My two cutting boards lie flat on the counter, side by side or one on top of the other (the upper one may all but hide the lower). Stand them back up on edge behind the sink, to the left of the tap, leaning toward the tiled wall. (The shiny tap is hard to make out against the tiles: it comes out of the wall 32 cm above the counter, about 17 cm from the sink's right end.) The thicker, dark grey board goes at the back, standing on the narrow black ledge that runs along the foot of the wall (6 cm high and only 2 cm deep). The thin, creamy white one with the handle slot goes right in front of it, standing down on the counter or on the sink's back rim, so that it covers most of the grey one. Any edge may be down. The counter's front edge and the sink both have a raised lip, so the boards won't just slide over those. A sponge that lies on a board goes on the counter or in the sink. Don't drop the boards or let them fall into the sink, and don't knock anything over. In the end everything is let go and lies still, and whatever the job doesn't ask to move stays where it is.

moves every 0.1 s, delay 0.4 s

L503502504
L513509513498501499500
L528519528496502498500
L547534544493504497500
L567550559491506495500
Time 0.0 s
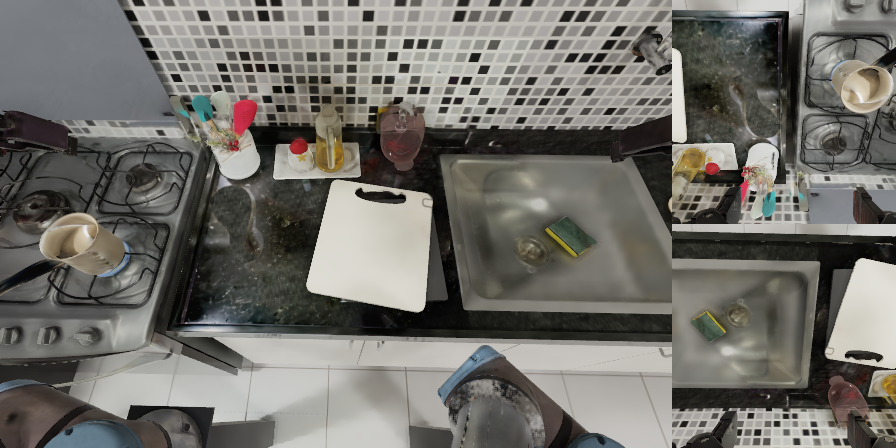C560 R596588328499589546400498501087 L401587330500588547400499502088

L587568569488507494500
L573558555490506495500
L585573556489506495500
L597589554487507495500
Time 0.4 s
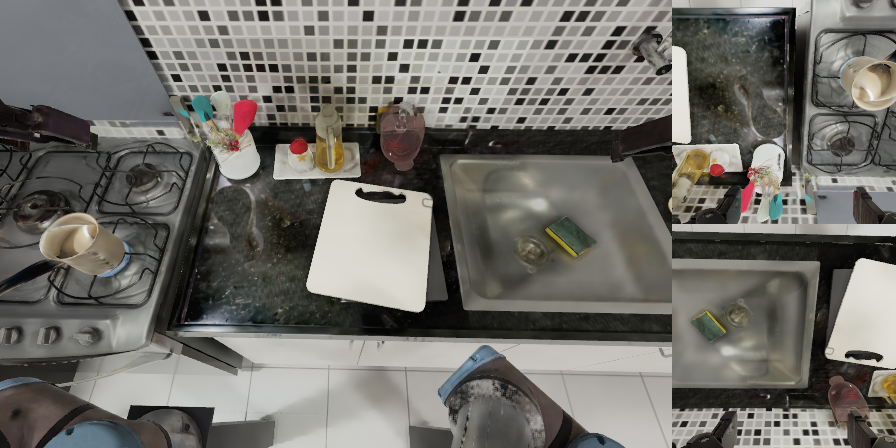C560 R596588328499589546400498501087 L406590336502589545400501503088

L580574542489505497500
L593592539487506497500
L569570526490504498500
L583590523488505497500
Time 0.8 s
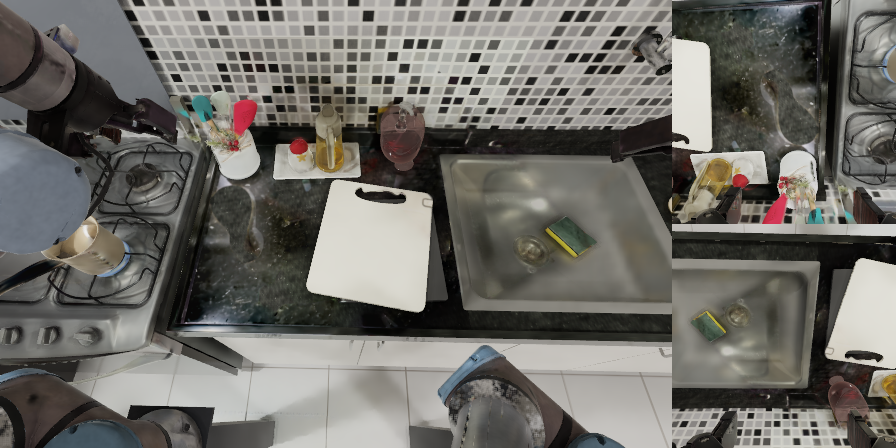C560 R596588328499589546400498501087 L425605351508593536401506508088

L594609517486506497500
L578592511488505498500
L585607503487505498500
L562580499490504499500
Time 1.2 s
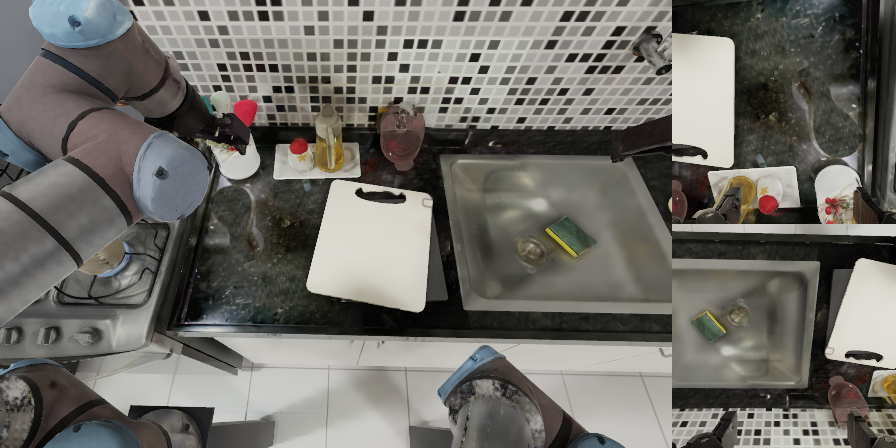C560 R596588328499589546400498501087 L446625361512596527401509512088

L567593492489504499500
L569603485488504500500
L555584486490504500500
L554589480490504500500
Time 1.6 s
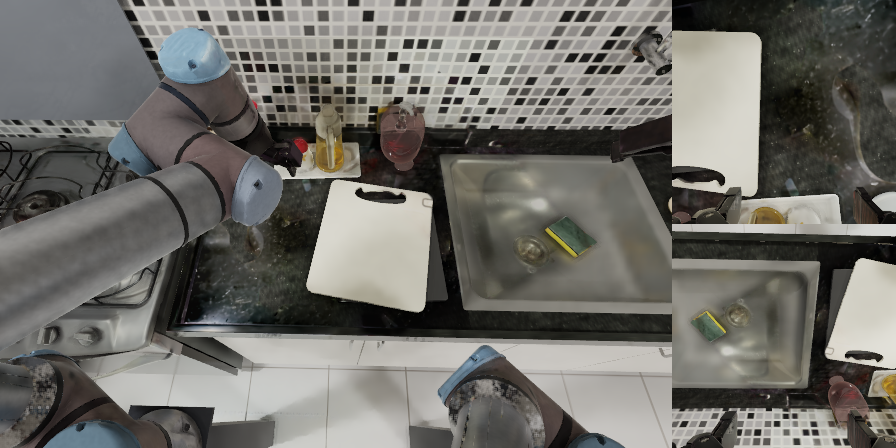C560 R596588328499589546400498501087 L466648364515598516402513515088

L548585476490503501500
L543579475491503501500
L533564478493502501500
L522544484495502500500
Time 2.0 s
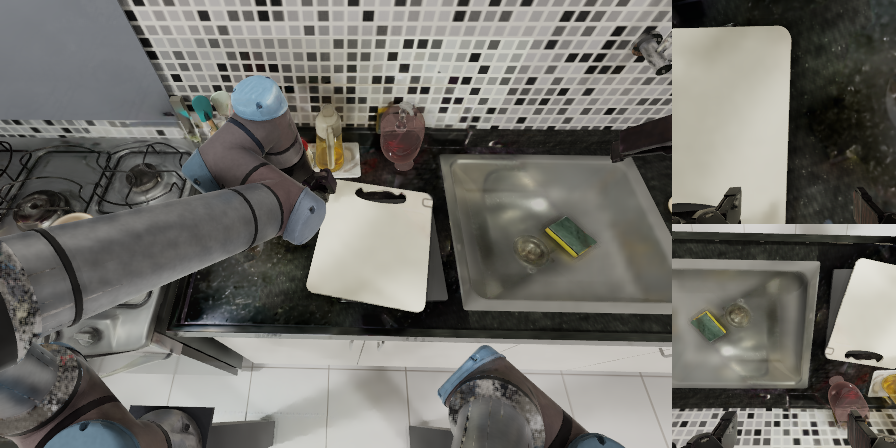C560 R596588328499589546400498501087 L481670362516598507403515517088

L513526490497501500500
L507514494
L503507497
L502504498
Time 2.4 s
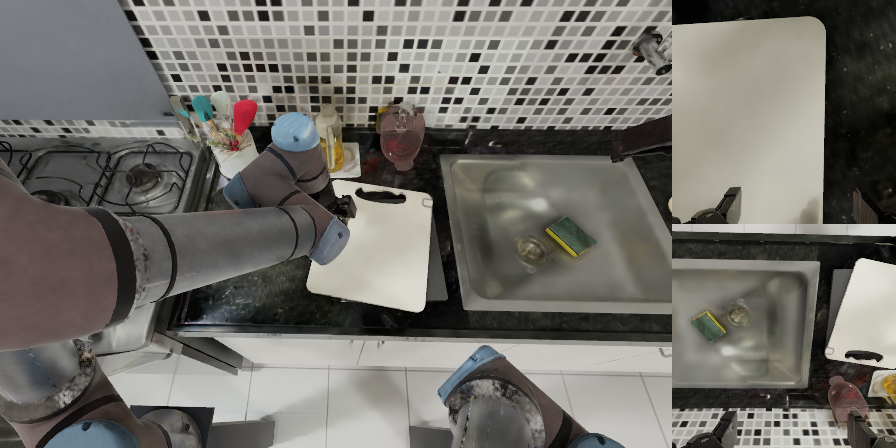C560 R596588328499589546400498501087 L491688357516599499403516519088

L501502499
hold
hold
hold
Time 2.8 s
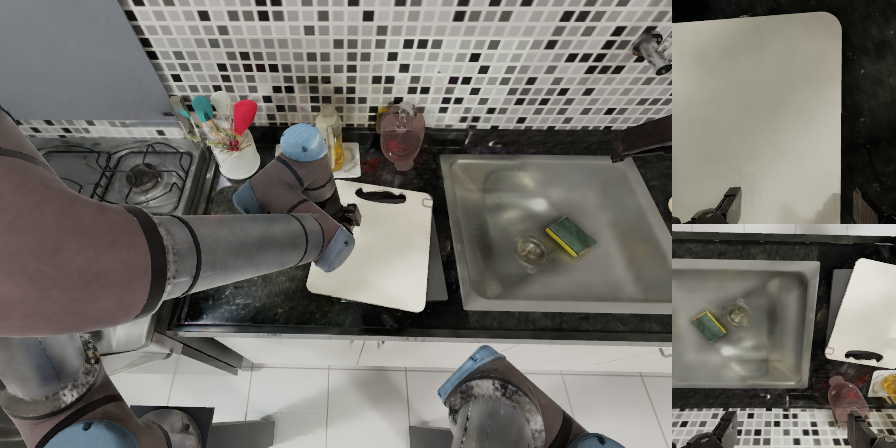C560 R596588328499589546400498501087 L494693355516599497403516519088

R500504503
R501516513498500503500
R499535528495501506500
R495560544492502509500
R485587558489503511500
R470614567485504513500
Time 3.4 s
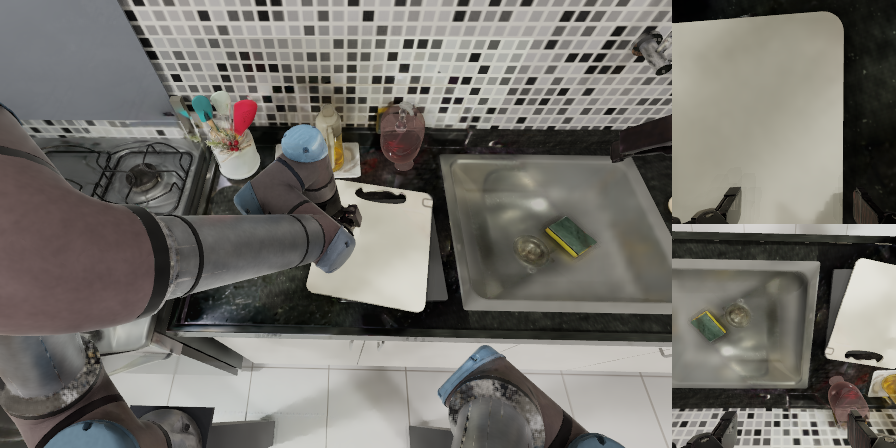C560 R596588328499589546400498501087 L494693355516599497403516519088

R471596553488503510500
R455614551485503510500
R438630544483504509500
R447607533486503506500
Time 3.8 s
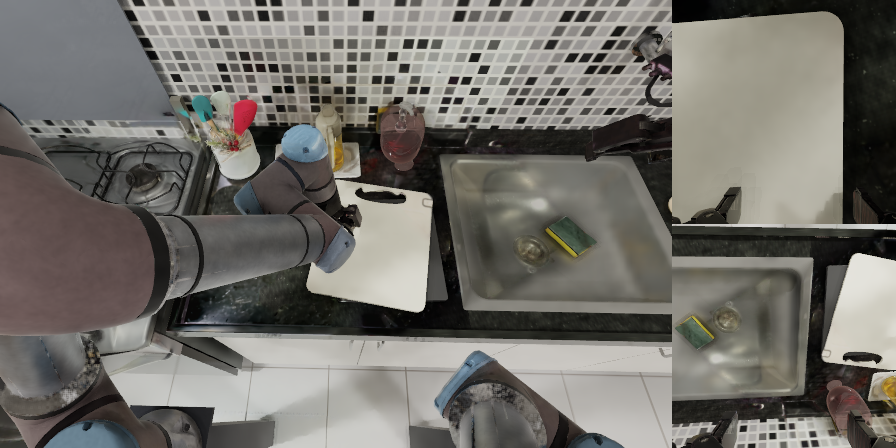C560 R595600337493591541400492502087 L494693355516599497403516519088

R431624524484504505500
R446592513488503503500
R432608504486503503500
R422619492485504502500
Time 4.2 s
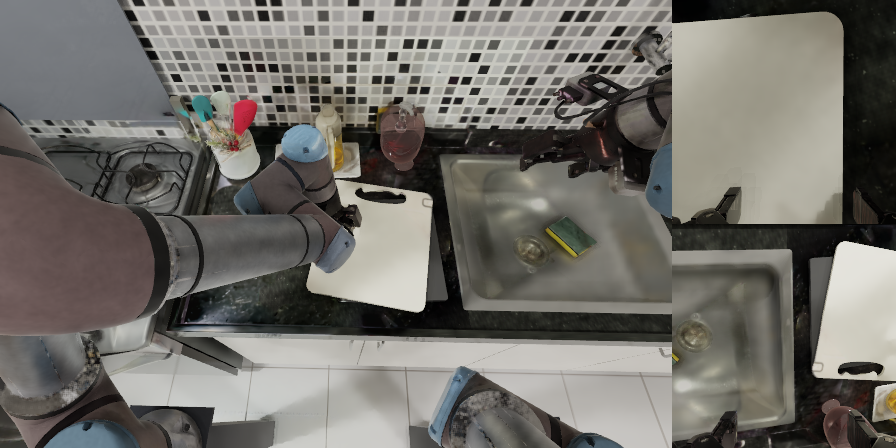C560 R586627351486594530402483507087 L494693355516599497403516519088

R436597490488503501500
R431602479487503500500
R434597471488503499500
R439589467488503498500
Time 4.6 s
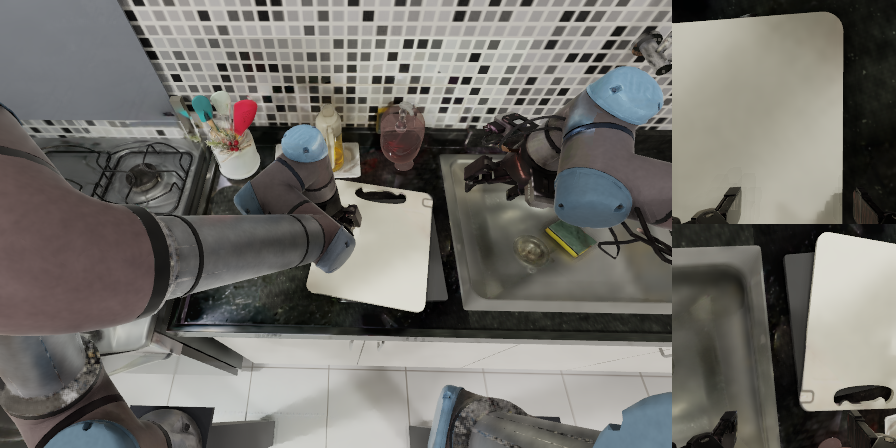C560 R571653355483597519403481512087 L494693355516599497403516519088

R451572470491502498500
R467549477494501498500
R480529486496501499500
R490515492
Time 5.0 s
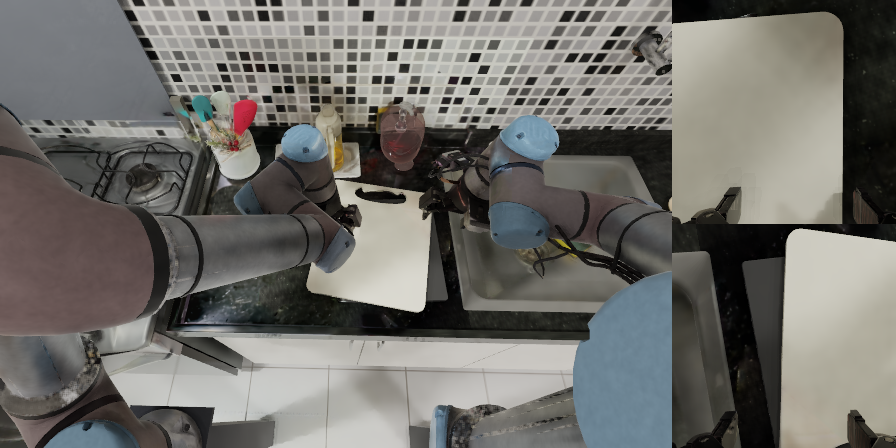C560 R554678352483598509403482516087 L494693355516599497403516519088

R495507496
R498503498
R499502499
hold
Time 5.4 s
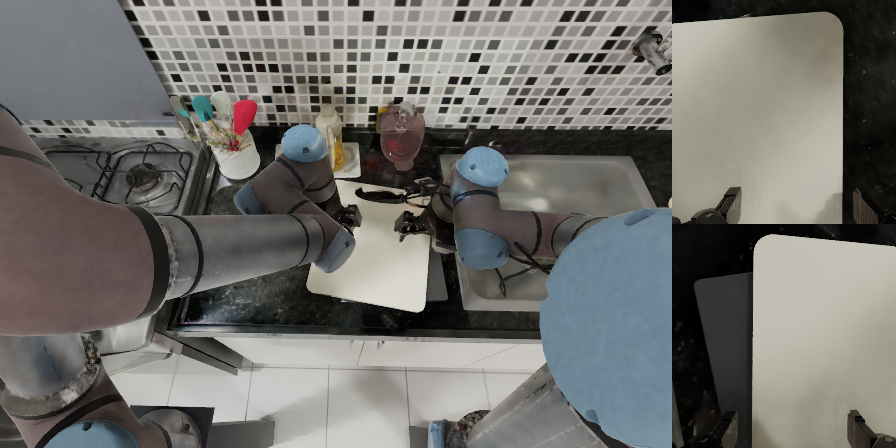C560 R545692346484599503403484518087 L494693355516599497403516519088

hold
hold
hold
hold
